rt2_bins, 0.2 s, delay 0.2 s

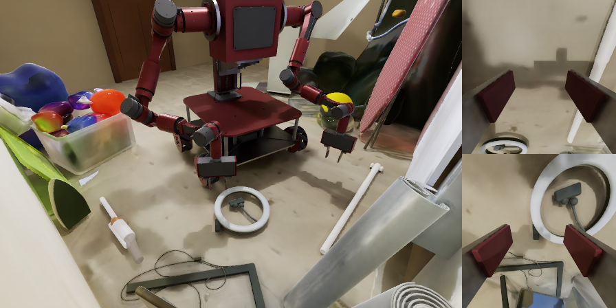R 426 -368 193, 1 1 -100, 44 90 1, 62. L 503 304 158, 1 0 -100, 95 30 1, 61. Base. Camera 1095 -690 873, -71 41 -56, 50 87 0

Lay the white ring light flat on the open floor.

1 128 128 128 128 128 128 85 128 128 128 128 128 128 90 128 128 128
